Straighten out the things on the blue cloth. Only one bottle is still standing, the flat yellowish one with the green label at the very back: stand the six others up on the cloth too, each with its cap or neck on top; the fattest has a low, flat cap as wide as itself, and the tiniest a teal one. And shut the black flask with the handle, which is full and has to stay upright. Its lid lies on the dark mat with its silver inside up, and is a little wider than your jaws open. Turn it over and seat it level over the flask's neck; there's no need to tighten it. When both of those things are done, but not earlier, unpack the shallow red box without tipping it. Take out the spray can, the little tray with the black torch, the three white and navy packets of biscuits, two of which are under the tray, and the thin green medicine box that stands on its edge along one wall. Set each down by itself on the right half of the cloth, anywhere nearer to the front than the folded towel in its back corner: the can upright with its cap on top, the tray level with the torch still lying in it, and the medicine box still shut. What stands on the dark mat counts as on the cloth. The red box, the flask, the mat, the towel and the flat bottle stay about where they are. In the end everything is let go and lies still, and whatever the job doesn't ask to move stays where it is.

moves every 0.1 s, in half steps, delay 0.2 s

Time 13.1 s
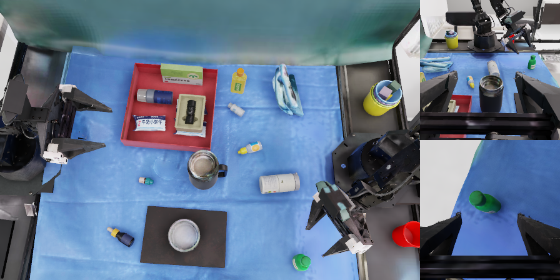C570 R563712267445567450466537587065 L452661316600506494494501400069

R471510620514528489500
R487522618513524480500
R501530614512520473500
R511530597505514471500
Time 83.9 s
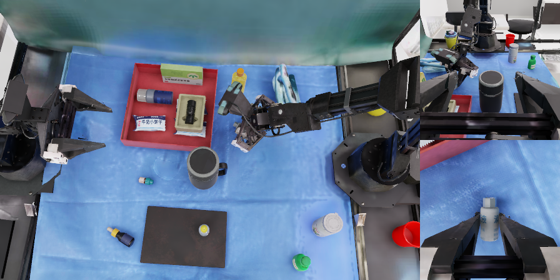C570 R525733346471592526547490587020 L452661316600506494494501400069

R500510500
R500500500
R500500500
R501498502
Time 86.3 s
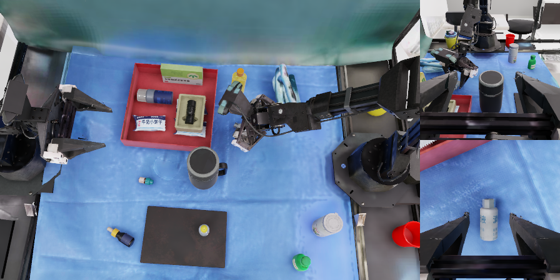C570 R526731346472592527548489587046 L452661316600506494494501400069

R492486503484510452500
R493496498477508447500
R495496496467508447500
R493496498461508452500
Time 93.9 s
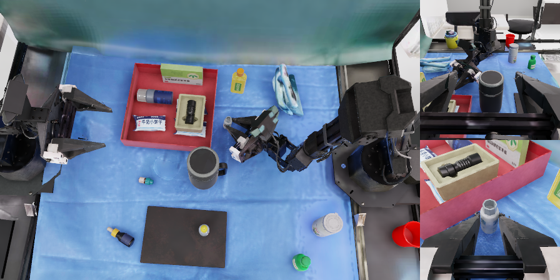C570 R516726347428533561565501576020 L452661316600506494494501400069

R502504499
hold
hold
hold
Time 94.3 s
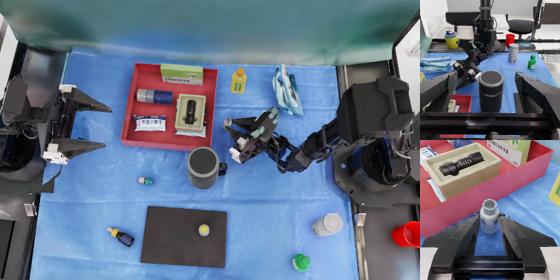C570 R516726346427533560564501577020 L452661316600506494494501400069

hold
R500502500
R502506499
R502510499
R500512500
R500512500
R499512498
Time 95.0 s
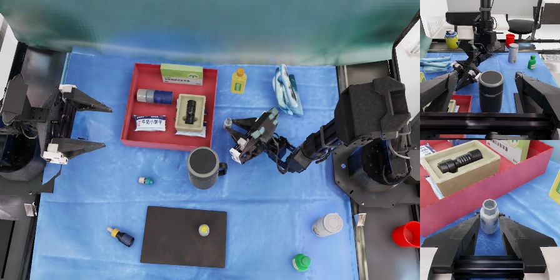C570 R516727346428533560564501577020 L452661316600506494494501400069

R500512500
R500500500
R500500500500500500490
hold
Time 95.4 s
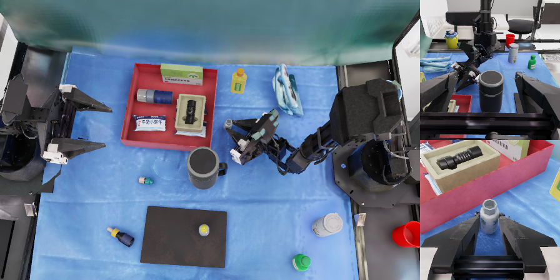C570 R516729346427532561564501577020 L452661316600506494494501400069

hold
R500502500500500500528 L503504498500502507474
R500502500500500500528 L504510495501502514474
R500500500500500500521 L510542490503504530485
L518572487505506544500
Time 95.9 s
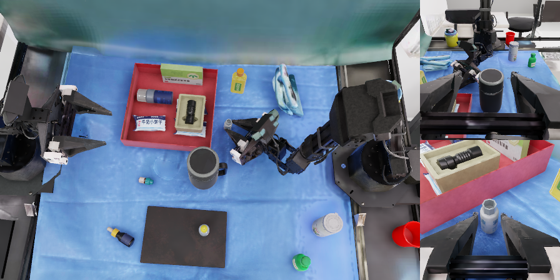C570 R516729346427532560564501577034 L452662315599509494494502400052

R516492485 L518594484507506555500
R533486470 L516600485508508560500
R546458455486496501500 L514600485509508561500
R553436450471492502500 L512598483506506561500
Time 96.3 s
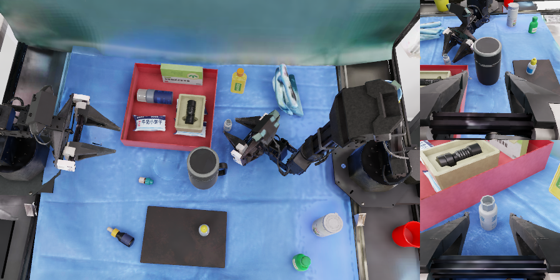C570 R518729345428533561564500577046 L454676313593536492490504401044

R552424453458486501500 L512594483508506560500
R549426455453480498500 L511592484508508560500
R548430454458472497500 L509590486508508560500
R550432457465470497500 L509590486508506560500
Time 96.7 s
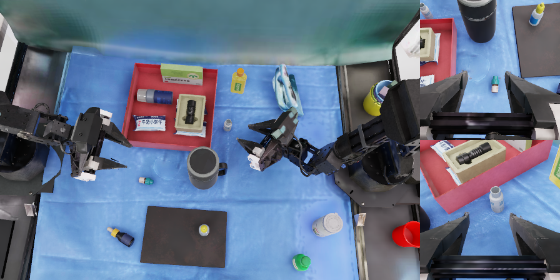C570 R526718336424543548559515580046 L456695310572569491484504401044

R552434456476468495500 L508584484507506555500
R551436454485466494500 L506580485506506551500
R551440454494466489500 L506568491505504536500
R550442457502464486500 L507558492504504525500
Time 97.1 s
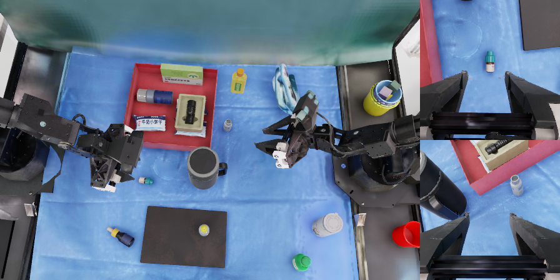C570 R535706327418552523544532584046 L457712308541591493479502402044

R549444458510464480500 L506540495501502512500
R544436462516464478500 L505522496
R547432469522464473500 L506506498
R549430473524466469500 L504496499
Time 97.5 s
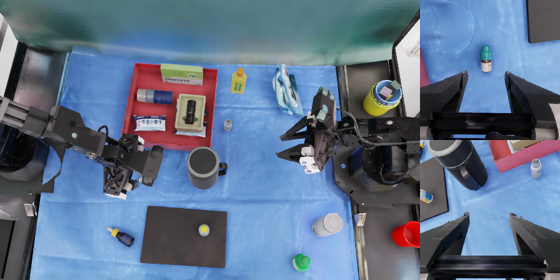C570 R545697318420560505527528592046 L457723307525597495477501403044

R551428479526468468500 L503492500
R551428484526470468500 L502492499
R542436493522478473500 L502492499
R534442499519484478500 L503492500
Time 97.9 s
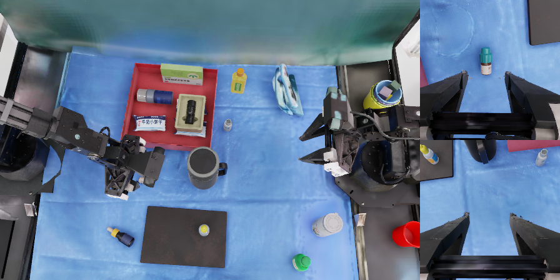C570 R555688314433575499511511599046 L458725307525597495477501403044

R520452500513490488500 L502492499
R510462500508494494500 L502492499
R500472500 L500494500
R494478499
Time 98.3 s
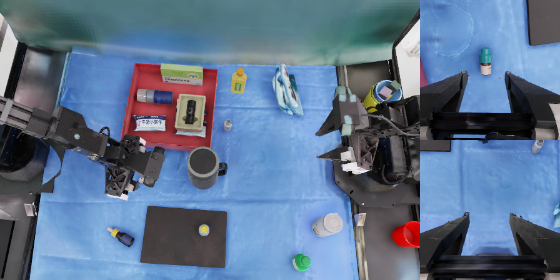C570 R562681313444583502503500600046 L458724307526597495477501403044

R492482499
R492482499
R490482497
R492484499
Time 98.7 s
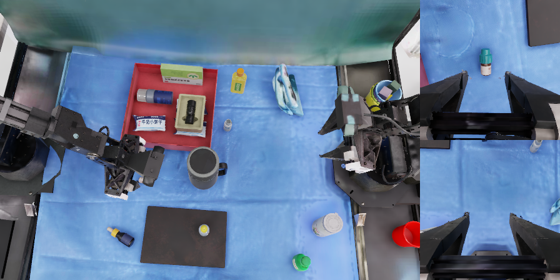C570 R563680313444583502502499600046 L458723307527596495477501403044

R494490499
R494494499
hold
hold
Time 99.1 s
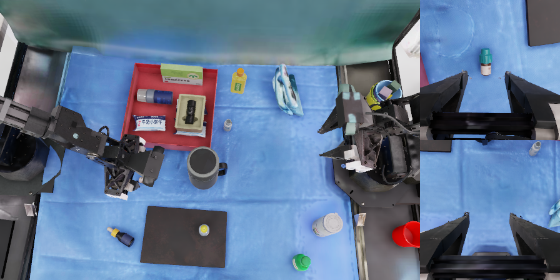C570 R562678313443582502502499600046 L458723307526596495477501403044

hold
hold
L506514501500498500500
L514524499500494500500
L514538499
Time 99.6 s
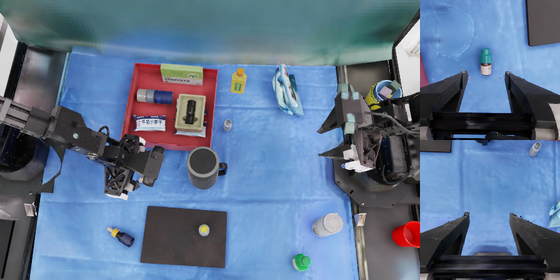C570 R561678313444583502502499600046 L458723307527596495477501403044

L516544498
L516540498
L515534496
L510526497
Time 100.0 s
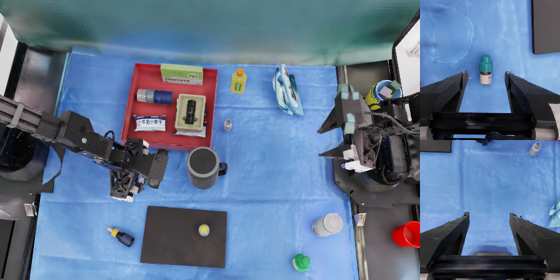C570 R561678313444583502502499600046 L460729307526596495479501402044

L509518498
L509510498
L506506498
L506502498
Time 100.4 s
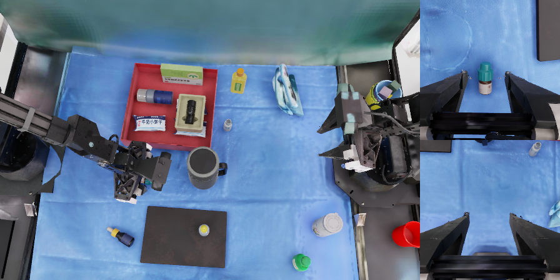C570 R561678313444583502502499600046 L461734306526596495479501402044

L506502498
L506502498
L506502498
L504500499
L504498499
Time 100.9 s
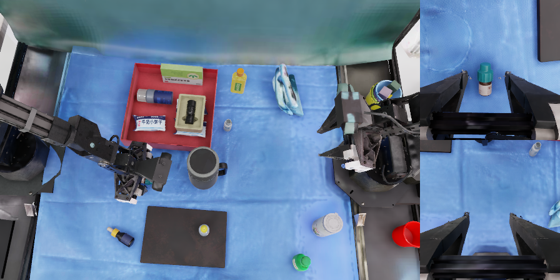C570 R561678313444583502502499600046 L461734306526596495479501402044

L504498499
hold
hold
hold
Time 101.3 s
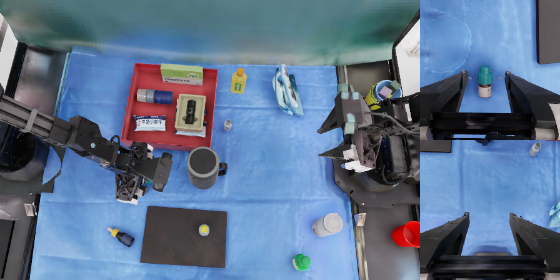C570 R561678313444583502502499600046 L462734306526596495479501402044

L500500500500500500460
L500500500500500500460
L500500500500500500471
L500500500500500500483
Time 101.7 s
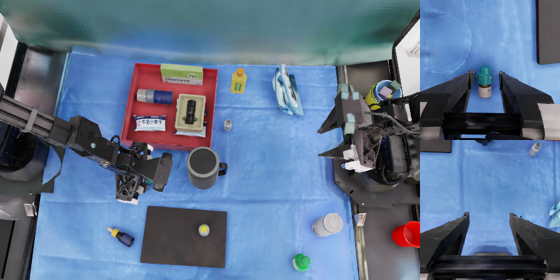C570 R561678313444583502502499600046 L462734306526596495479501402024

L500500500500500500483
L500500500500500500483
L498484501
L496468501
L484450479499506498490
L473440458499512496490
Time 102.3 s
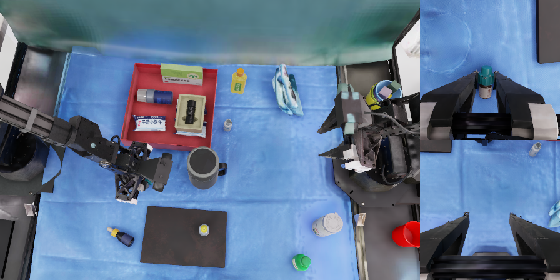C570 R561678313444583502502499600046 L461733306526597495479501402018

L460464440500520497490
L450494435501522502490
L461526459502516503490
L478540484501508502490
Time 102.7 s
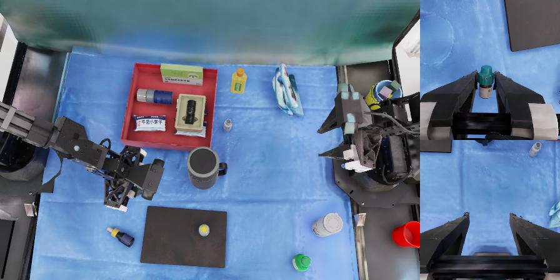C570 R561678313444583502502499600046 L457726298527596493472500404018

L487538500
L488530504
L489518506
L489512506
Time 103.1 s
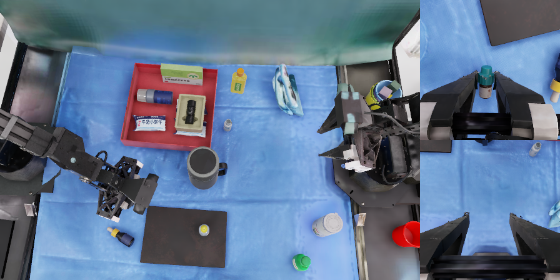C570 R561678313444583502502499600046 L455730294526596491467501406018

L489510506
L489508506
L488508504
L490506503
L492506503
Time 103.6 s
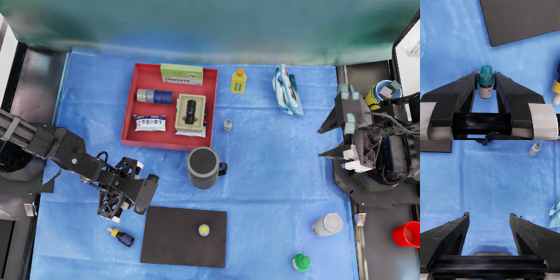C570 R561678313444583502502499600046 L455731294526596491467501406018

L495504504
hold
hold
hold
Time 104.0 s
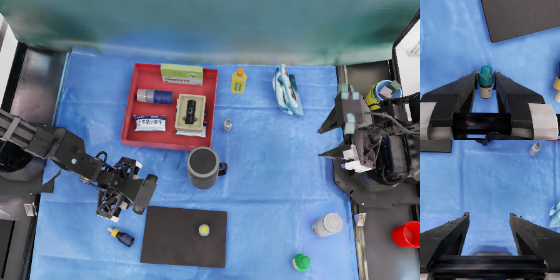C570 R561678313444583502502499600046 L453732295525596492467501406018

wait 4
L500502500
L500506500
L500510500
L500510500
L500510500
L500510500
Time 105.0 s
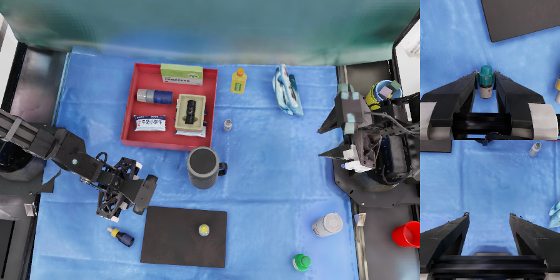C570 R561678313444583502502499600046 L453733295525596492467501406018

L500510500
L500500500
L500500500
L500498500
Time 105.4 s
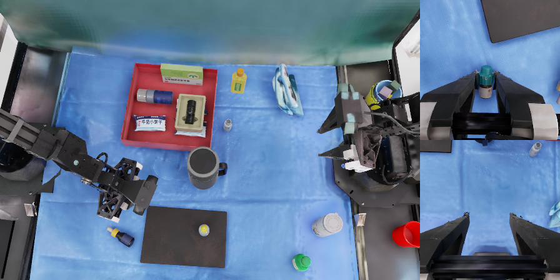C570 R561678313444583502502499600046 L453734295526596492467501406018

hold
L500494500
L500492500
L500494500
L503494500
L503494500
L504494499
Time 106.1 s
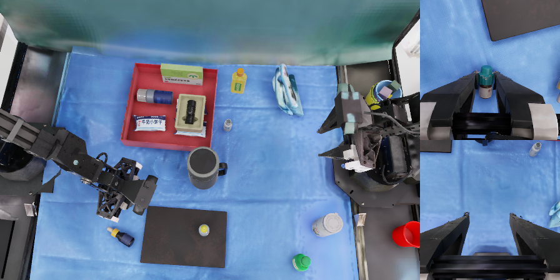C570 R561678313444583502502499600046 L453734295525597492467501406018

L504494499499500498526
L504494499499500498526
L504494499499500498520
L504496499
L504496499
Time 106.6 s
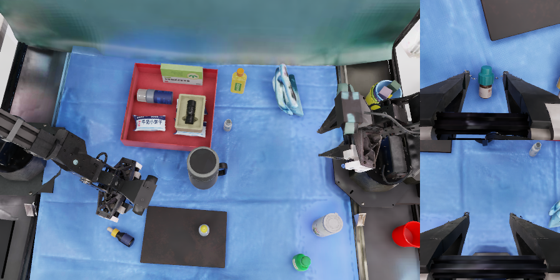C570 R561678313444583502502499600046 L453734295525597492466501406040

L504498499
hold
L498482501501500502500
L495468504501498504500
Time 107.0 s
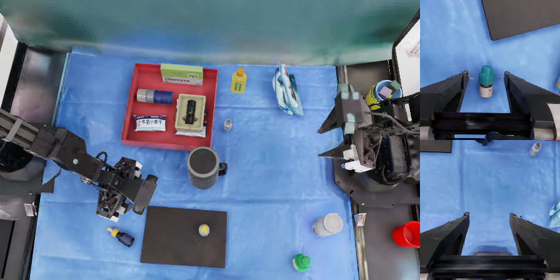C570 R561678313444583502502499600046 L453734295525597492466500406042

L498468501506498521500
L506474498512500536500
L509480498516500548500
L510484497520500555500
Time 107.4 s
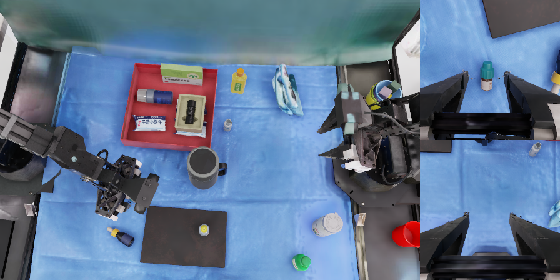C570 R561678313444583502502499600046 L453729295518598494466500406042

L510486497520498555500
L509488498518498554500
L506488498515500544500
L504490499514500535500
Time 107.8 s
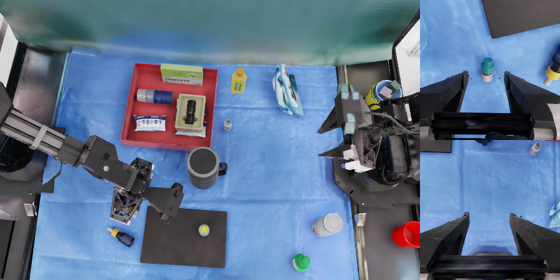C570 R561678313444583502502499600046 L455725294486599505467500406042

L504490499509500521500
L502490499505500514500
L500494500503498508500
hold
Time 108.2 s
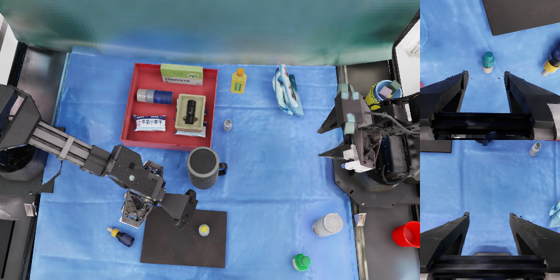C570 R561678313444583502502499600046 L457723294469594511467500406042

hold
hold
hold
hold
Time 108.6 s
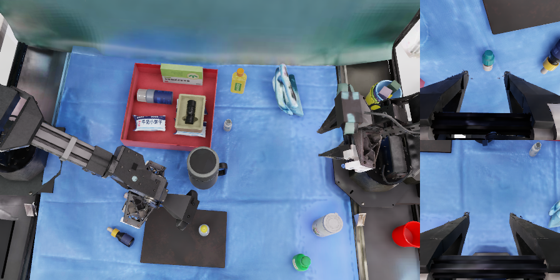C570 R561678313444583502502499600046 L457722294467594512467500406042

hold
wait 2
L496512498
L492522499500502500500
L483536500
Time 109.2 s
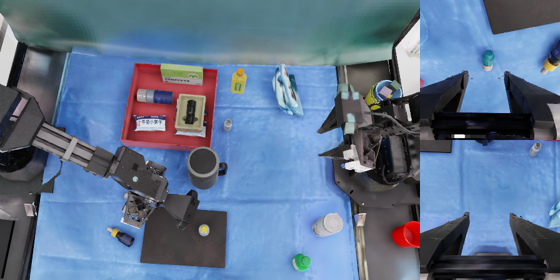C570 R561678313444583502502499600046 L457723294466593512467500405042

L475546504
L475544504
L477538503
L478530501
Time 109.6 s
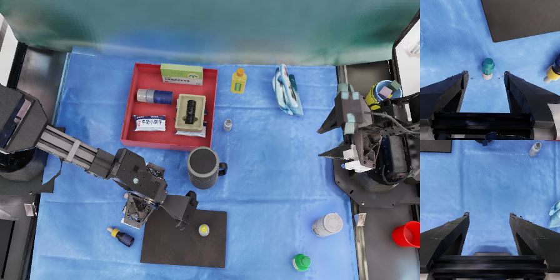C570 R561678313444583502502499600046 L456728294467594511468500405042

L481522502
L484514499
L486508501
L486506501
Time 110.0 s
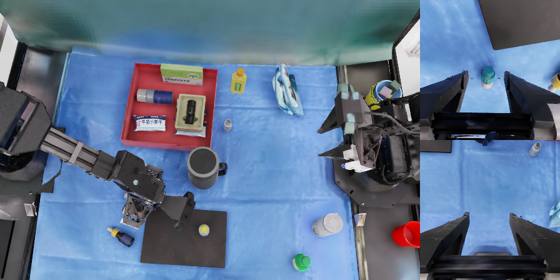C570 R561678313444583502502499600046 L454732295467594511468500405042

L487506500
L487506500
L487504500
L490502500
L494502499
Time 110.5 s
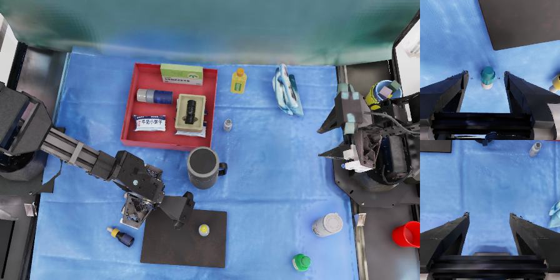C570 R561678313444583502502499600046 L454733295467594512468500405042

hold
hold
hold
hold
hold
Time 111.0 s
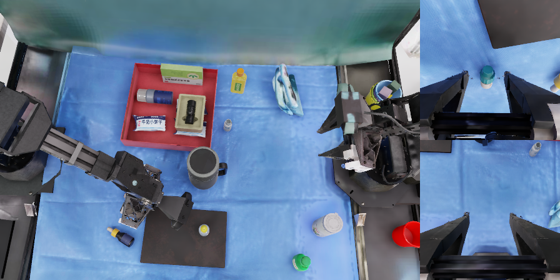C570 R561678313444583502502499600046 L453733295466593512467500406042

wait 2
L500500500501500502460
L500500500501500502460
L500500500500500500472
L500500500500500500483
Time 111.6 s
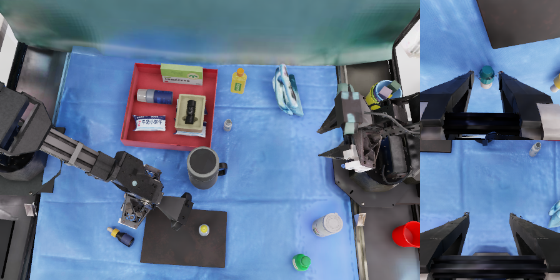C570 R561678313444583502502499600046 L453733295466593512467500406023

L502498499500500500483
L503498500500500500483
L503478500499498496490
L506456501497498492490
L515450494489498473490
L520456487483498455490
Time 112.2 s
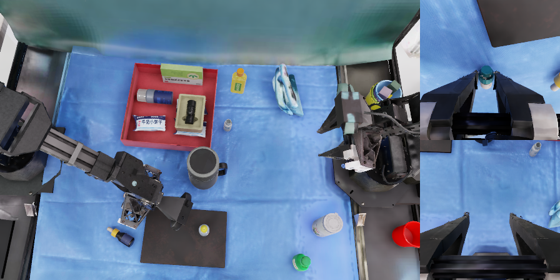C570 R561678313444583502502499600046 L453732295466593512467500406018

L527470482478500441490
L527478482477500437490
L525484481477500437490
L525484481476502435490
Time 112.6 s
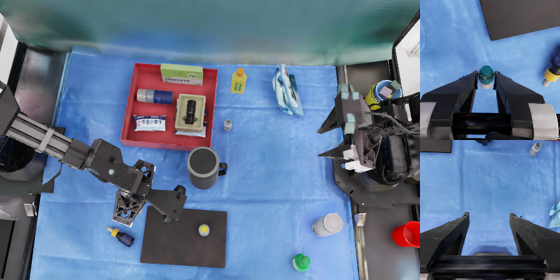C570 R561678313444583502502499600046 L456726293492600503467500406018

L525486481476502435490
L527488482477502437490
L527490482478502439490
L524490485480500440490
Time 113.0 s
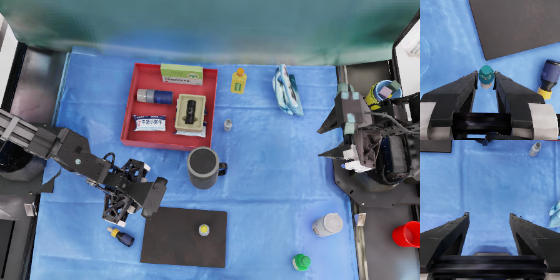C570 R561678313444583502502499600046 L460724290530595488466499406018

L524490485480500445490
L526488485480502445490
L525488483483504448490
L522492483483504451490
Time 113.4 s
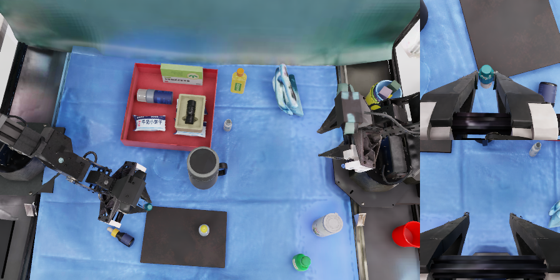C570 R561678313444583502502499600046 L465722287560576477465500406018

L518496484486502458490
L515498486488502464490
L510510493493502475490
L506522495495502484490
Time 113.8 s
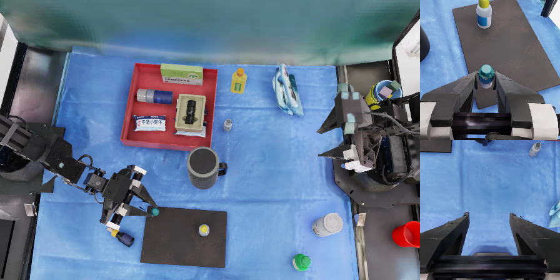C570 R561678313444583502502499600046 L469720284579553469463500407018

L502526499498500491490
L498524501
L497516502
L497508502
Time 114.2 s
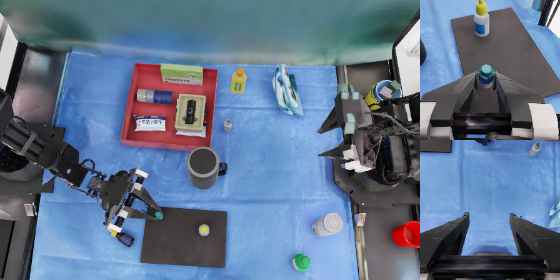C570 R561678313444583502502499600046 L471723283583544466462501407018

L496506501
L497504502
L497504502
hold
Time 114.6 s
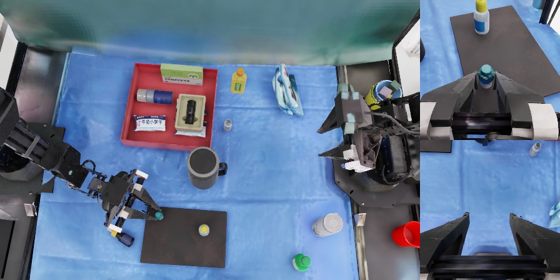C570 R561678313444583502502499600046 L471724283583544466462501407018

L497504502
hold
hold
hold
